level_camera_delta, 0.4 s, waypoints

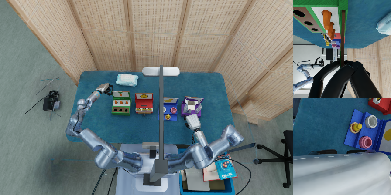R 290 1196 428, -43 87 24, -25 -37 90, 18, tips -6 99 110, -24 114 139, -25 80 84, -39 82 69, -57 80 62. L -266 1196 678, 87 48 -4, 4 1 100, 6, tips 22 96 106, 53 104 134, 46 80 85, 53 84 62, 67 80 48. Camera 1366, 0 88 47, 100 0 0

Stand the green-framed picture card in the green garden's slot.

R500500500500500500506t500500499i500499500r500500500 L499512500500500500494t500500500i500500500
